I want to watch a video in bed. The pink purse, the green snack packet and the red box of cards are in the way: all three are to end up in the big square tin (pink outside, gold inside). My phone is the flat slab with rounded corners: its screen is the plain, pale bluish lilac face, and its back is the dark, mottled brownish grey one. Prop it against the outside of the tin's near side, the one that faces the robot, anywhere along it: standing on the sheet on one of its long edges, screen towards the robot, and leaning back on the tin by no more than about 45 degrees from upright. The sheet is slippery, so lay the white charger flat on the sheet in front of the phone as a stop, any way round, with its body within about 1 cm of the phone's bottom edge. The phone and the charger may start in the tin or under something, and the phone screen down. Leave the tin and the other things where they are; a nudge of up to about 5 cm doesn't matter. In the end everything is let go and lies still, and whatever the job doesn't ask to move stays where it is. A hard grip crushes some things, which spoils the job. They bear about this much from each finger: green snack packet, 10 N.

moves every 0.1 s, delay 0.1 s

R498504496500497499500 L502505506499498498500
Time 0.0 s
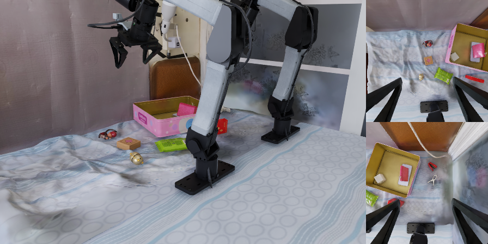C520 R550541585467589531567500574099 L461537486468588536571498570098

R497507491500494498500 L505510511499497496500
R495512484500490498500 L508520520498494493500
R492513478501486498500 L509525526497491491500
R493511477503485498500 L508526527497489491500
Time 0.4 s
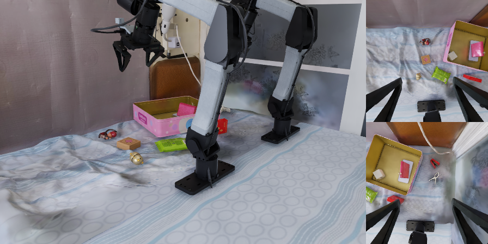C520 R550546582468591526563500578099 L464541491472590534571496571098

R492510476503484499500 L508526527497486492500
R492511477503483499500 L509526527496485492500
R492513476503483499500 L509527528496484492500
R494507482502487500500 L504520519497486494500
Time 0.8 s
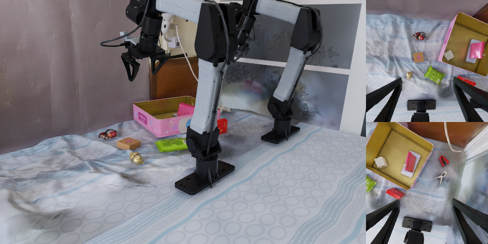C520 R547552575468593520549498587099 L468551501479594527564493576098

R494507482502487500494 L505520519497486495494
R493509480502485500494 L507521523496486495494
R491513475502483499500 L510527529495486494500
R493507482502487500500 L506521521496488496500
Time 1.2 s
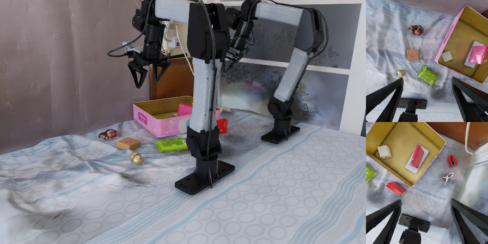C520 R546557568469594515536497593093 L471558508483597519555493583093

R493507482502487500492 L505519522496487497493
R493509481502486501492 L507519524496486497493
R492513476501484500500 L509524531495486497500
R495508482501488501500 L504513525498488499500
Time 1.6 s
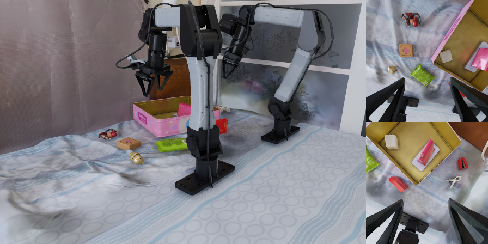C520 R543562562469595511521496598086 L475568515488599509546497589087

R494508482501487501493 L503510527499488500493
R492510480501486501493 L504510531499487501492
R491513475500483500500 L508518536496486500500
R494508482500487501500 L506514526497488500500
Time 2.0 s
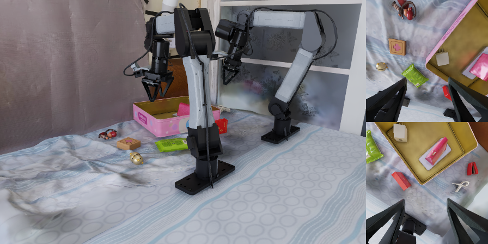C520 R542568555471596505505496600080 L478576525491600501536502593079

R493509481500487501493 L505513525497488501493
R491512477500484501493 L505512528497487501493
R491515473499483500500 L507516532496487501500
R490518471499481500492 L507517527495488501495
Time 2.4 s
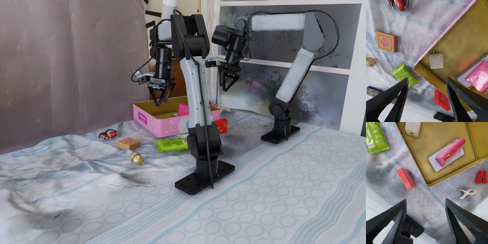C520 R540572550472596502492496600073 L481582532493600495527507596073

R489519470498480500492 L504511521497490502495
R491516473498483500500 L501504517500492503500
R492515477498485500494 L499499512501495503500
R493512479498487500494 L499497508501497502500
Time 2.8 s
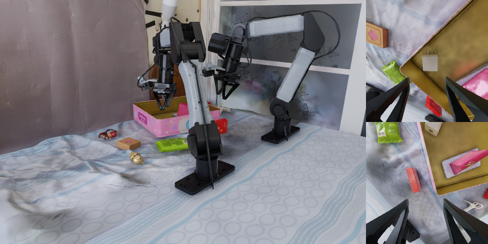C520 R538578542474596497473496596064 L483587537494599489519512597069

R494512481497488499500 L499496506501498502500
R494510483497489500500 L499496506
R495508485497491500500 L499497506
R496505487497493500500 L499497506
